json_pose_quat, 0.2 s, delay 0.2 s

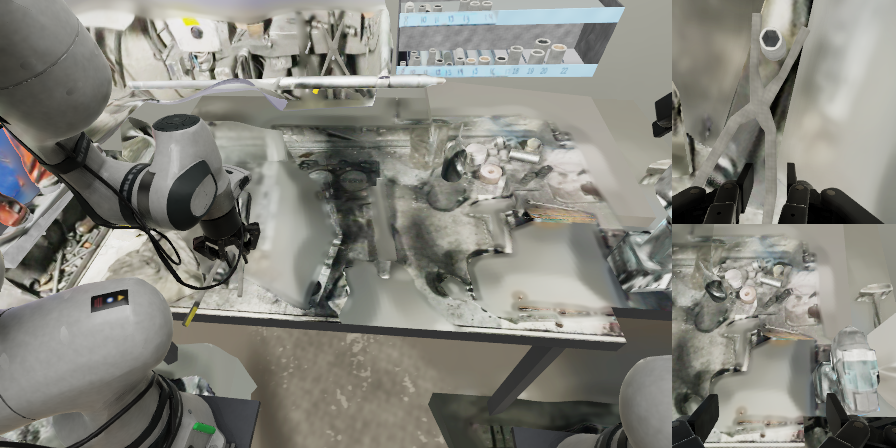R 350 -389 390, 49 -2 -87, 1 -100 2, 89. L 346 315 46, -1 0 -100, 39 -92 -1, 32. Camera -100 1 699, 65 12 -75, 11 -99 -7
{"right": {"position": [0.350, -0.389, 0.390], "rotation": [0.010, 0.968, 0.007, 0.253], "gripper": 0.089}, "left": {"position": [0.346, 0.315, 0.046], "rotation": [0.002, -0.980, -0.198, 0.003], "gripper": 0.032}}

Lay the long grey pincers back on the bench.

{"left": {"position": [0.346, 0.316, 0.036], "rotation": [0.002, -0.980, -0.198, 0.001], "gripper": 0.029}}
